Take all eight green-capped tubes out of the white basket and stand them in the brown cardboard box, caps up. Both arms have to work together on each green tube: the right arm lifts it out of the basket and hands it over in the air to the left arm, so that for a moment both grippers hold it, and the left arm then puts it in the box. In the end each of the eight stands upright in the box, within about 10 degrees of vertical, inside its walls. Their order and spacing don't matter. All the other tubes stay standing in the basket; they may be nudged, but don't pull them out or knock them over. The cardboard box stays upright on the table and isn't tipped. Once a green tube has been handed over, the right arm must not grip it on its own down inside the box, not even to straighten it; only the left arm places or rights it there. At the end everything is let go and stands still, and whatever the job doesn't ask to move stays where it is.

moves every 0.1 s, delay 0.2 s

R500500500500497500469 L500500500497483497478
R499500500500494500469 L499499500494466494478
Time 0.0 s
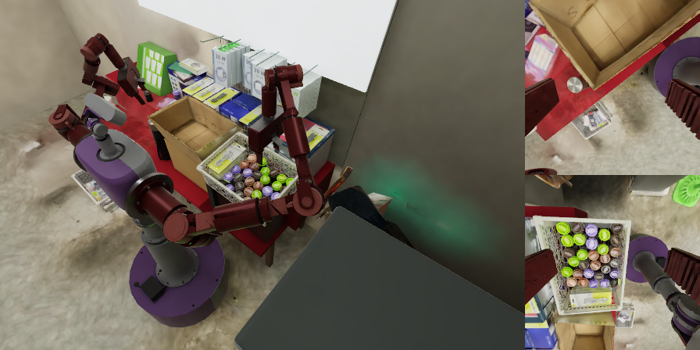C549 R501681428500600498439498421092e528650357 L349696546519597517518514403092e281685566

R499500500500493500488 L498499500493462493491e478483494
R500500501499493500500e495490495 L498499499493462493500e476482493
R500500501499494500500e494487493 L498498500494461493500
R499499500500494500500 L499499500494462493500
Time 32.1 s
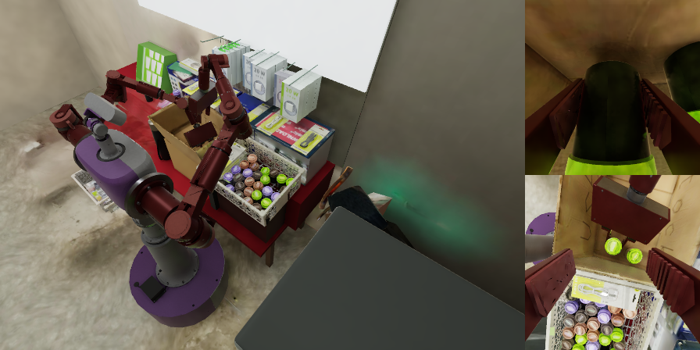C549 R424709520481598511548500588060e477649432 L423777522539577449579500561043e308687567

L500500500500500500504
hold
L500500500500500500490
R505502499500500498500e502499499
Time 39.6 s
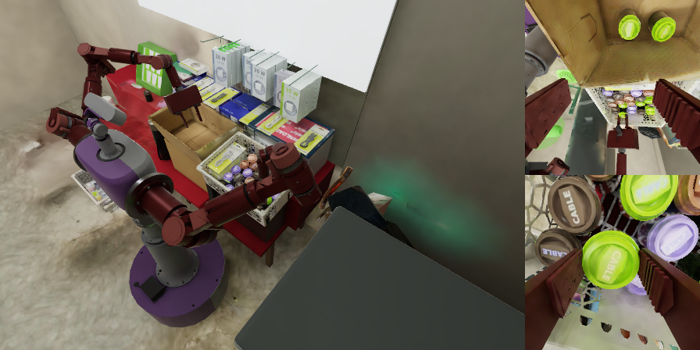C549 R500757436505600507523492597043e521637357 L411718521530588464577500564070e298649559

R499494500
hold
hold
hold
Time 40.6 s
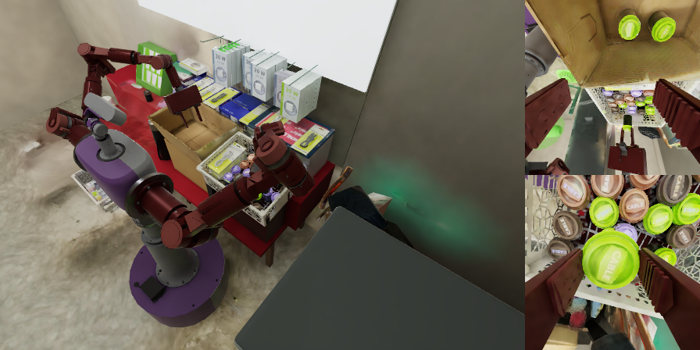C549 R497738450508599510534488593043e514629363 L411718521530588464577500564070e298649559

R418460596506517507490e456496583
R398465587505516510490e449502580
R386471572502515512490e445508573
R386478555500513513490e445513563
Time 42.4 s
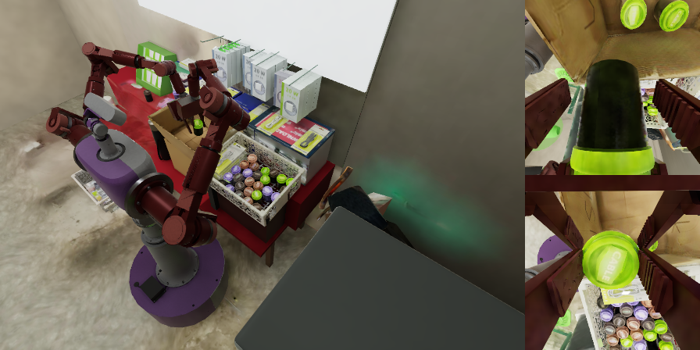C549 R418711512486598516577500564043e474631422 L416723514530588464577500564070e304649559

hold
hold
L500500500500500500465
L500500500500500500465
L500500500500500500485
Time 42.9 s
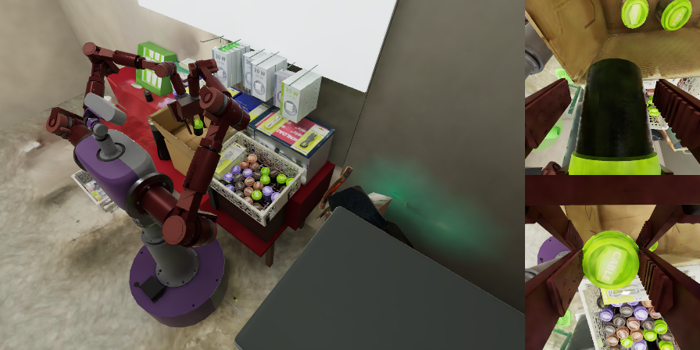C549 R418711512486598516577500564043e474631422 L416723514530588464577500564051e305649559

L500500500500500500493
L500500500500500500493
L500500500500500500493
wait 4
R500497501500500500519
R500495501500500500519
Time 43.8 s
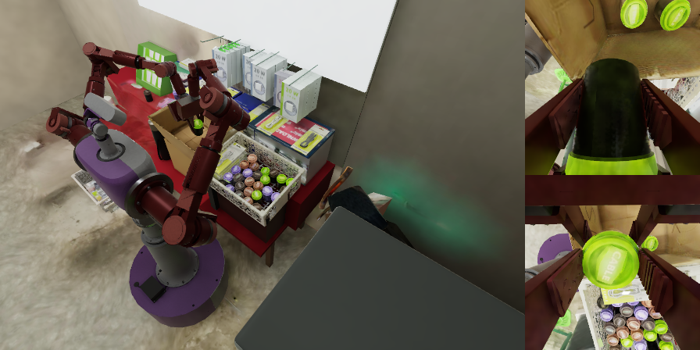C549 R418711512486598516577500564043e474631422 L416723514530588464577500564043e305649559

R500497500500500500508
hold
hold
hold
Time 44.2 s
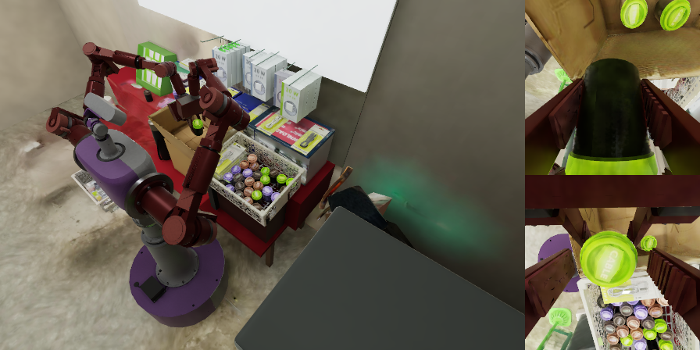C549 R418710513486598516577500563061e474631422 L416723514530588464577500564043e305649559

L504506504499498499490e500504502
L514522515497494497490e500515507
L524544529494489495490e501529512
L528564541492484493504e499540515
L523578548493482493500e497547515
L514585548495482494490e495549513
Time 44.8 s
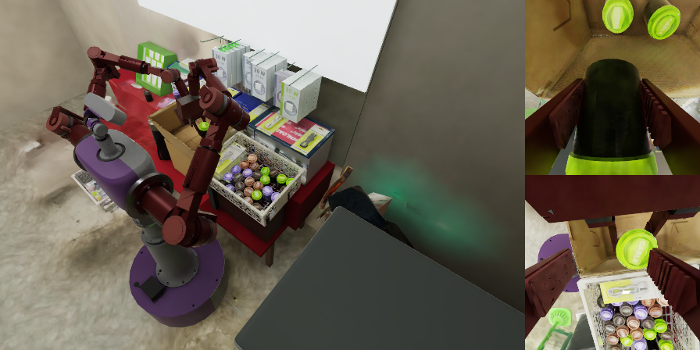C549 R418710513486598516577500564061e474631422 L425739525543583463566500575043e305659562

L504583542496484496490e494545510
L496569533497488497504e494536506
L494544520499492498500e495523503
L497518507500497500490e498509501
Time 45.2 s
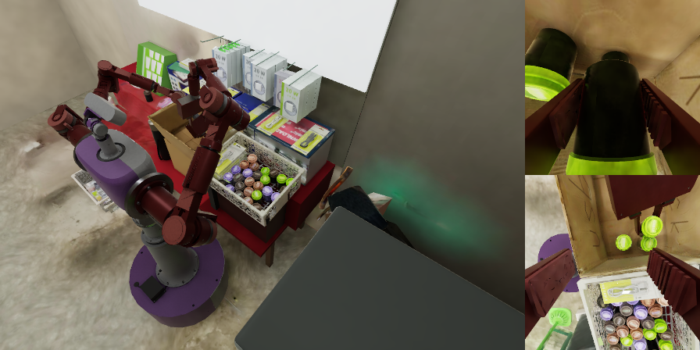C549 R418710513486598516577500564061e474631422 L428772543556577470548500588043e303675567

L500504501
L500500499499500500504
hold
L500500500500500500490
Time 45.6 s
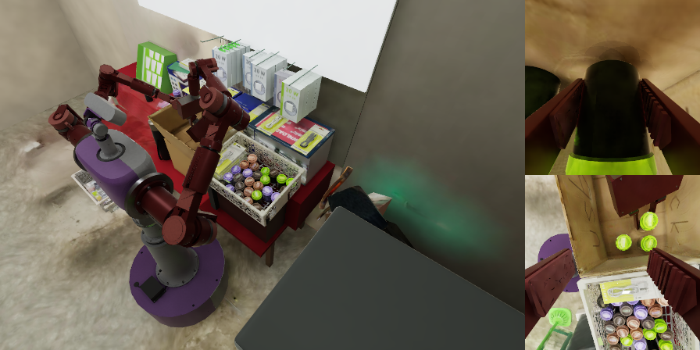C549 R418710513486598516577500564061e474631422 L427777545557577471545500589042e302680567

hold
L500500500500500500504
R509501501501501499500e504498497
R534504503503505498500e516495488 L500500500500500500490
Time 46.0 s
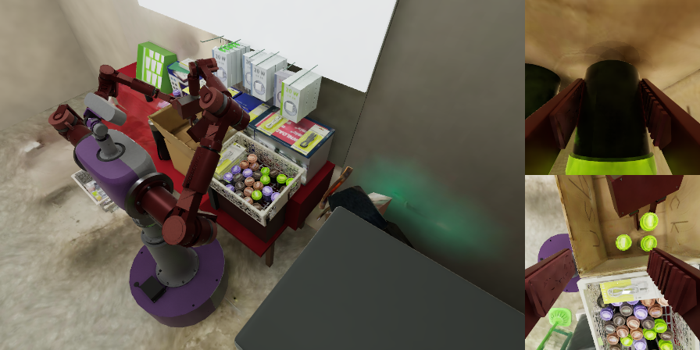C549 R418710513486598516577500564061e475631421 L428777545557577471545500589042e302680567

R567508503506509497500e532492475
R596513498507513496500e545490462 L500500500500500500504
R616519487508516496500e552491450
R625525472508517498500e555493438 L500500500500500500490
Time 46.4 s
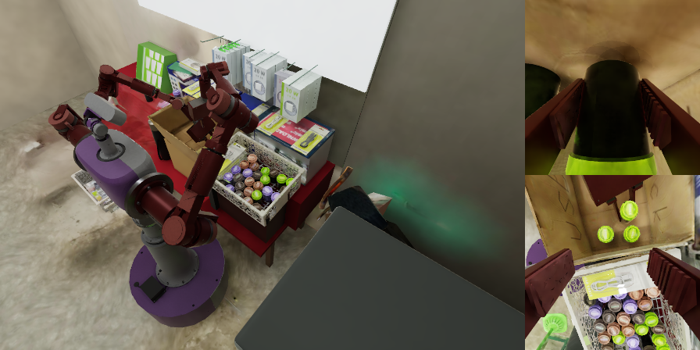C549 R437712513491597523582494557061e483629414 L428777545557577471545500589042e302680567

R623532455507517500500e554497430
R612539441506517501500e548503426 L500500500500500500504
R593543432505517503500e541508426
R570543431504515505500e532511430 L500500500500500500490
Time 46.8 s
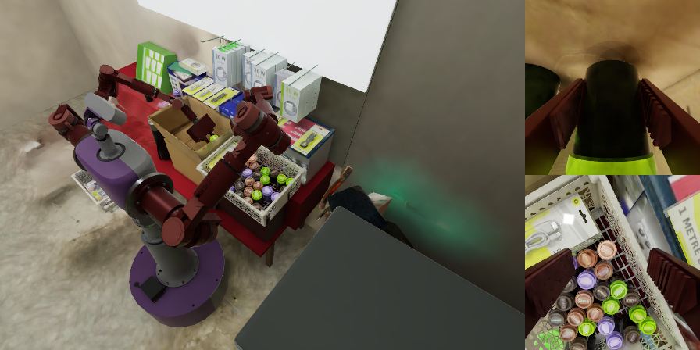C549 R487725499500594535593487534061e504627389 L428777545557577471545500589042e302680567

R548539437504512506500e523512439
R529531451503509505500e515511453 L500500500500500500504
R514519470502505503500e508508472
R504507489e503503489 L500500500500500500490
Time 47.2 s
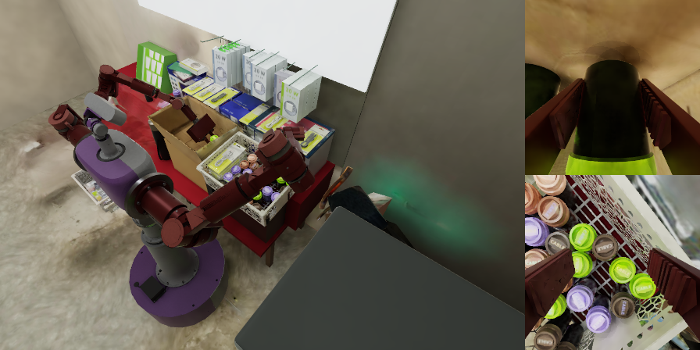C549 R514742472502592540599492515061e517631363 L428777545557577471545500589042e302680567

R501501498
L500500500500500500504
hold
L500500500500500500490
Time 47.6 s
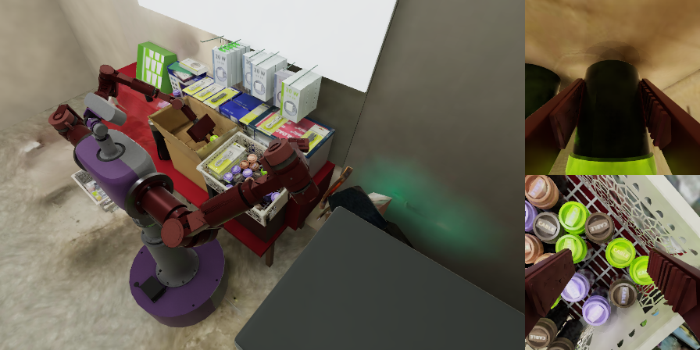C549 R516745467501591541599494512061e519633356 L428777545557577471545500589042e302680567

R503515505e507511508
R511544514e521534520 L500500500500500500504
R512552514e523541521
R505529505e512523511 L500500500500500500490
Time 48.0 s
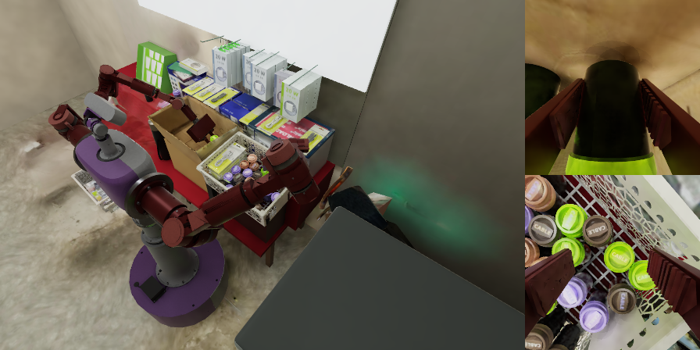C549 R518752471501591542599493512061e521637359 L428777545557577471545500589042e302680567

R500506501
L500500500500500500504
hold
L500500500500500500490
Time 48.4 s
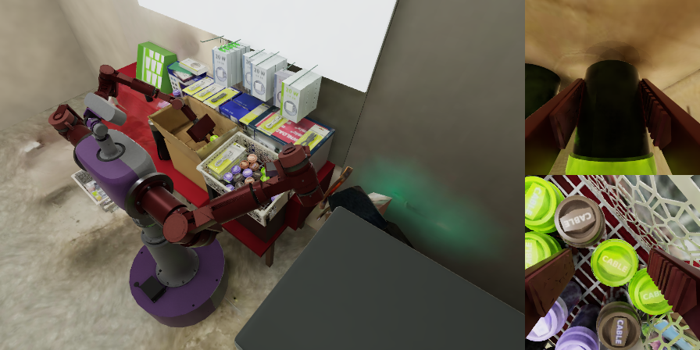C549 R519760472501591541599493512061e525644363 L428777545557577471545500589042e302680567

R501501501499500500493 L501501499
R502502502499499500493 L502503498500500500504
R501502502 L503503498
R501503502500499500500 L503503498500500500490
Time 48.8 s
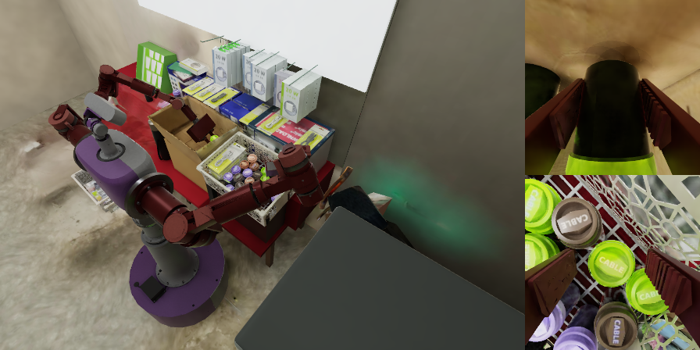C549 R520760472501591540599493512057e525644363 L428777545557577471545500589042e302680567

R501502502 L502502498
R501502501500498500500 L501502498500500500504
R500502501 L501502499
R500502500 L501502500500500500490
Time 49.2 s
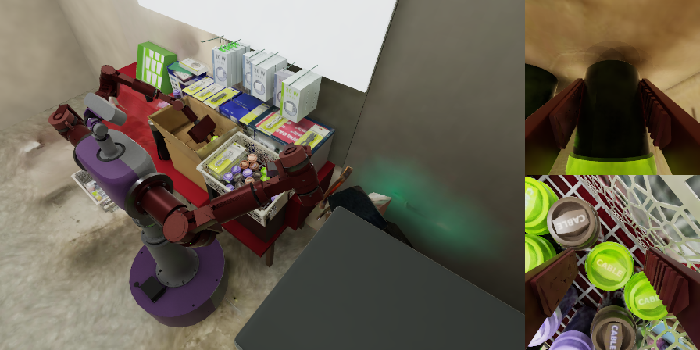C549 R520761473501592540599493514055e526645364 L429778544557577471545500589042e303680567

R500502500 L500502500
R500503500 L500501500500500500504
R501503500 L500501500
R500502500 L500502499500500500490
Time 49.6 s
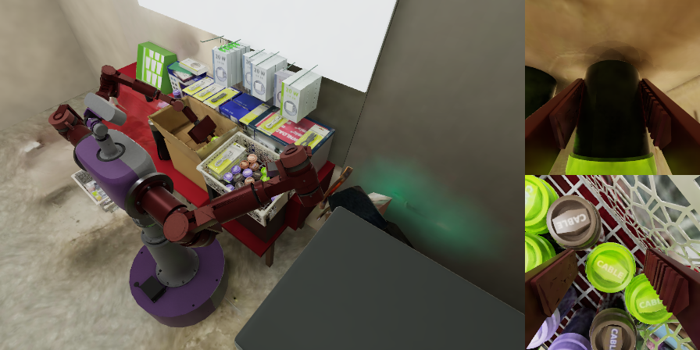C549 R520762473500592540599493515055e526646364 L429778544557577471545500589042e304680567

R500502500
R500503500 L500501500500500500504
R500503500 L500502500
R500502500 L500502500500500500490
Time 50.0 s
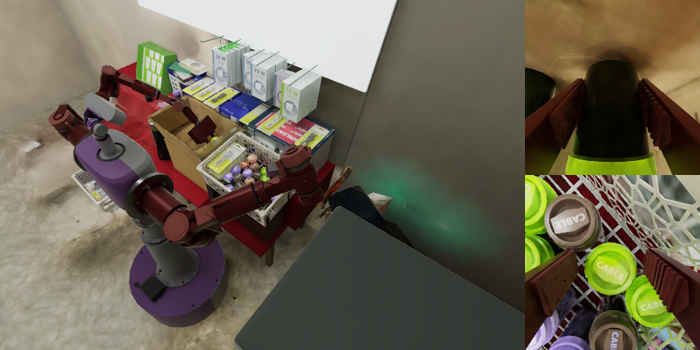C549 R520763473500591541599494515055e526647364 L429779544557577471545500589042e304681567

R501502500
R501502500 L500501500500500500504
hold
L500501500500500500490
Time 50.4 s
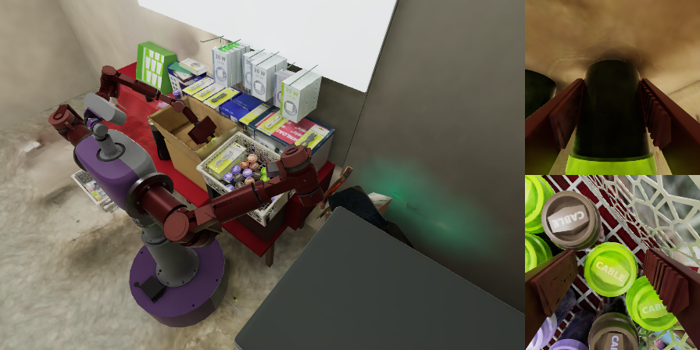C549 R520763473500591540599494515055e527647365 L429779544557577471545500589042e304681567

hold
L500500500500500500504
R500500500500500500480 L500500500500500500529
R500500500500500500480 L500500500500500500529
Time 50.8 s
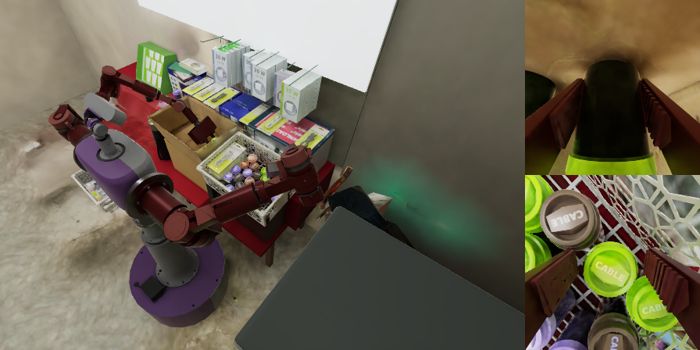C549 R520763473500591540599494515055e527647365 L429780544557577471545500590042e304681567

R500500500500500500491 L500500500500500500512
R500500500500500500492
R500500500500500500492
hold
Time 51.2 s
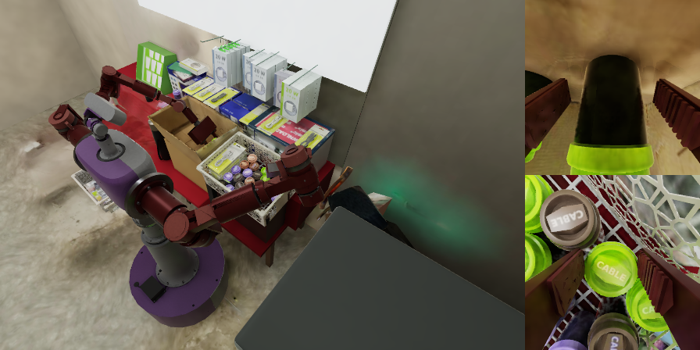C549 R520763473500591540599494515043e527647365 L429780544557577471545500590071e304681567

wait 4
L500494500e499498500
L502478500500504501500e499492499
L503456498501508501500e499484498
L502437494500510501500e497477497
L498423489500513500500e496474496
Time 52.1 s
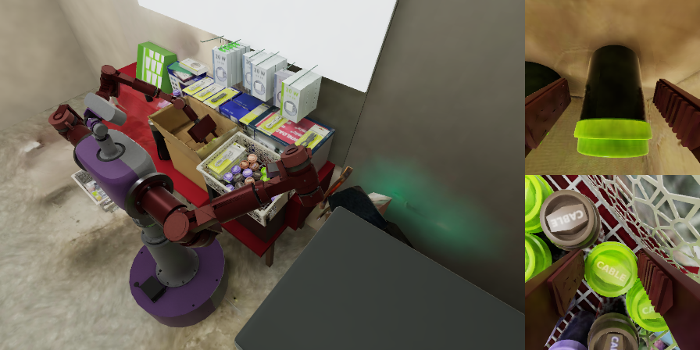C549 R520763473500591540599494515043e527647365 L429771544555578469549500587071e303677567

L493416484500515499500e495472495
L488416479500516499500e495473495
L485424477500516499500e496477495
L485440480500513499500e497482495
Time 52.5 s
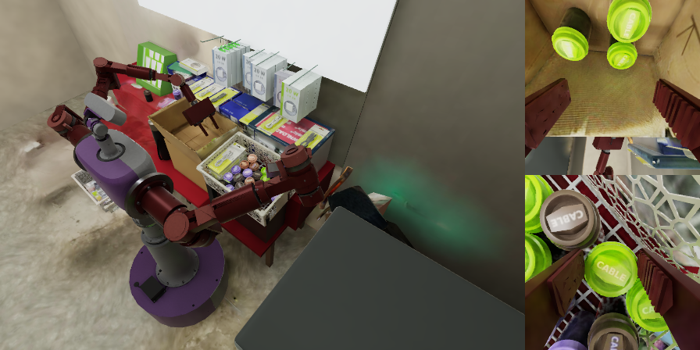C549 R520763473500591540599494515043e527647365 L426738537546577457567501574071e301668565

L489463488500508499500e497489497
L496485495500503499500e499496499
L499498499
hold
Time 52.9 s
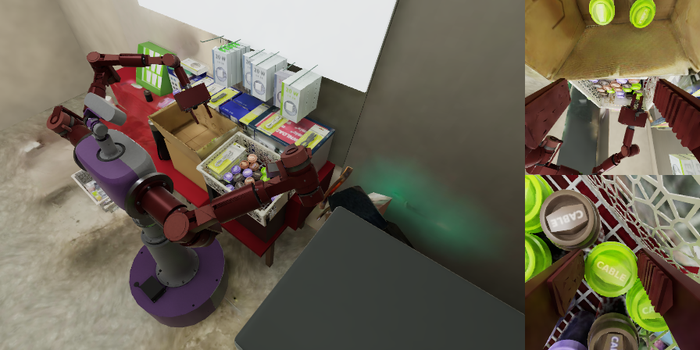C549 R520763473500591540599494515043e526647365 L422721531542577451576500565071e300662564

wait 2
R499477499e495489493
R494427494500501500490e485468473
R485391487e476457456
R483408486501499500490e479466461
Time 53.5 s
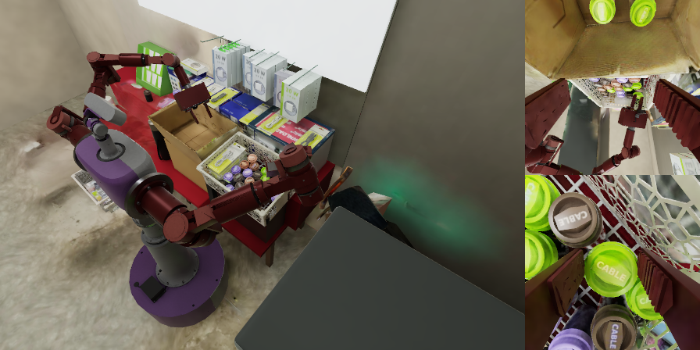C549 R519751471500592539599494514043e524642360 L422720531542577451576500565071e300662564

R491458493e490485482
R499492498
hold
hold
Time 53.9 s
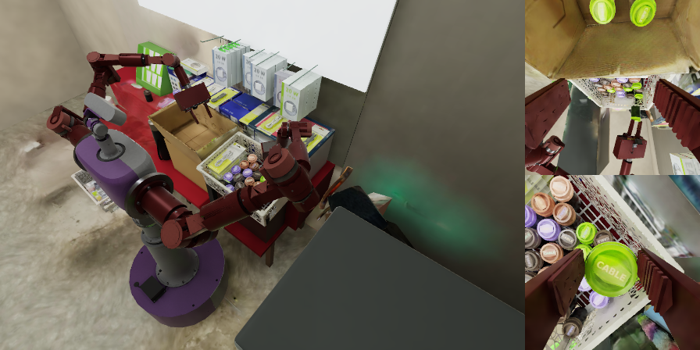C549 R515728468499591540599494515043e518633351 L422720531542577451576500565071e300662564

hold
R498497505500499499490e498498505
R492490520500497498490e495493520
R482482538499494497490e491490540
R467475555498490496490e485488558
R448473568498487496490e478490571
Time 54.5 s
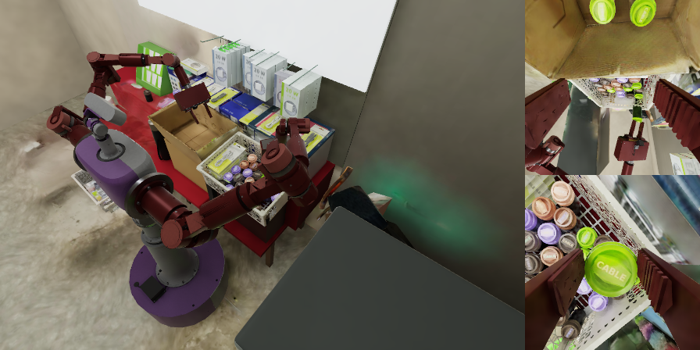C549 R513725474500592540598492518043e517631357 L422720531542577451576500565071e300662564

R427474574498485498490e469494580
R407479571497484500490e461499582
R393484564497483502490e455505580
R386490552497483503490e451510573
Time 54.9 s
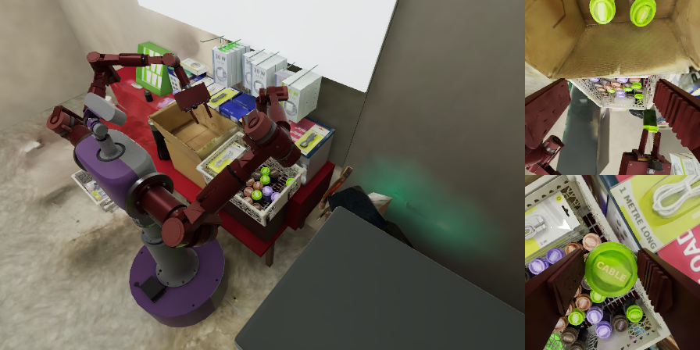C549 R484712506496593537591489539043e504628389 L422720531542577451576500565071e300662564

R388495539496484505490e451514563
R399499525496486505490e455515551
R421500514497490505490e464513535
R452501506498493503490e478508520
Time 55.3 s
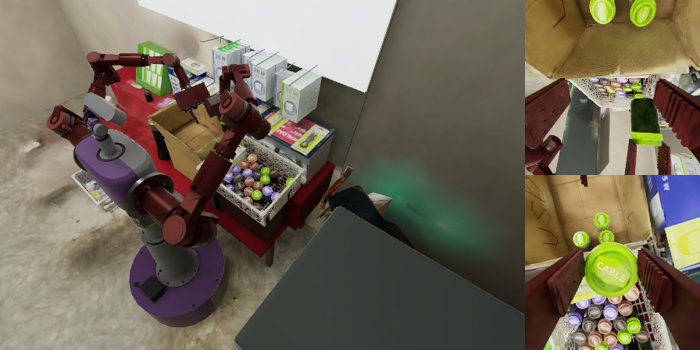C549 R444709522484594531582495557042e488631413 L422720531542577451576500565071e300662564

R482501502499497501490e491504508
R497500501
R500500500
hold
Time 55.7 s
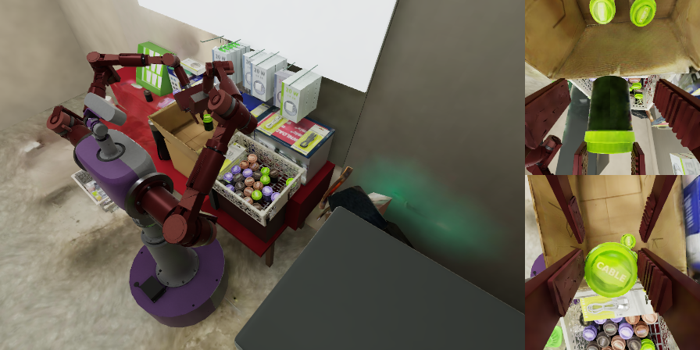C549 R427709525478594527577500564042e480634422 L422720531542577451576500565071e300662564

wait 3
L507502492e508498499
L518508477e519496498
L520510473e522495497
L510505485e512497498
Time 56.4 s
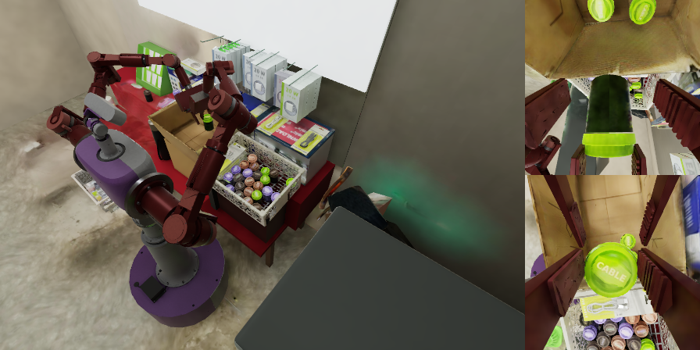C549 R427709525478594527577500564042e480634422 L426722527542576451576499565071e302661563

L502501497
hold
hold
hold
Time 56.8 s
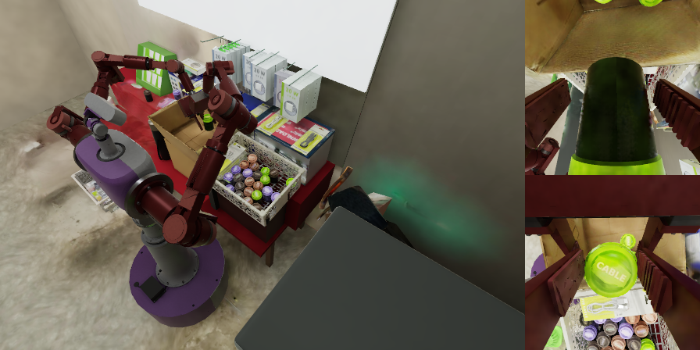C549 R427709525478594527577500564042e480634422 L428723522541577451577500564071e306660563

L500500500500500500465
L500500500500500500465
L500500500500500500484
L500500500500500500493
L500500500500500500493
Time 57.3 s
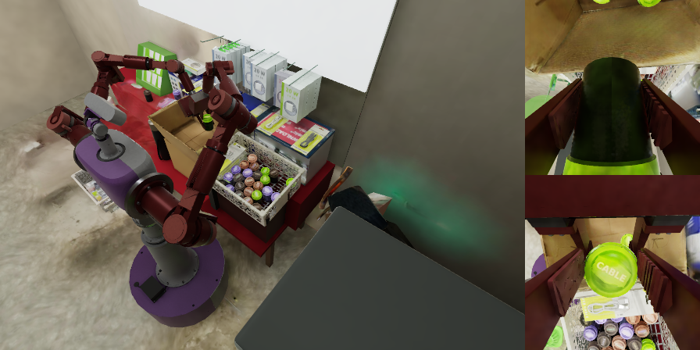C549 R427709525478594527577500564042e480634422 L428723523542577451577499564043e306660563

L500500500500500500493
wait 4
R500497500500500500514
R500495500500500500514
R500497500500501500506
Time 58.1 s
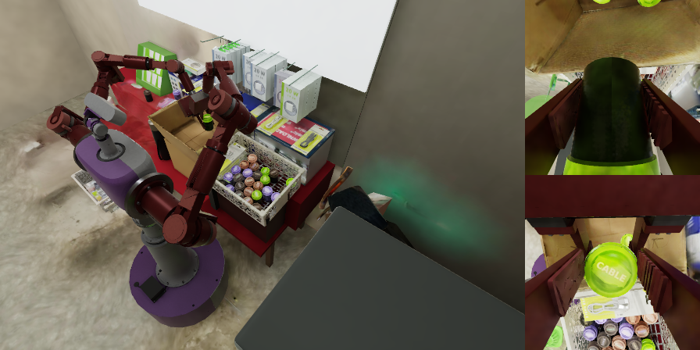C549 R427709525478594526577500564046e480634422 L428723523542577451577499564043e306660563

hold
hold
hold
hold
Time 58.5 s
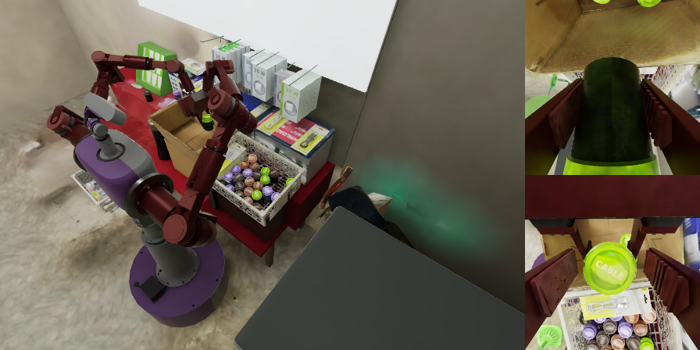C549 R427708525478594527577500564056e480634422 L428723523542577451577499564043e306661563

L497515505e499508503
L489553517499501500490e492528508
L476596526499502500490e485549512
L462619523499502501490e478559511
L456611513499502502490e476554507
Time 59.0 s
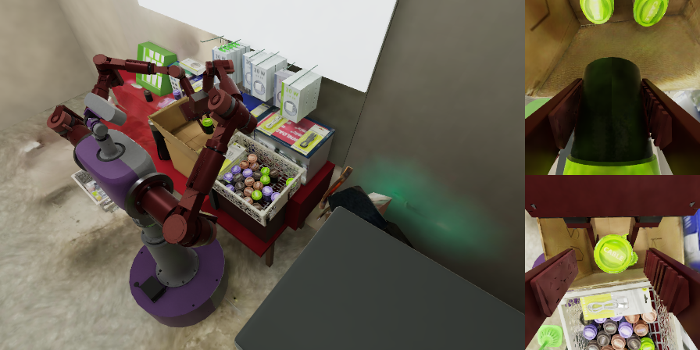C549 R427708525478594527577500564056e480634422 L425738528542576451577499563043e304668565

L465575504500502502490e483536503
L484531500e492514501
L497506500
hold
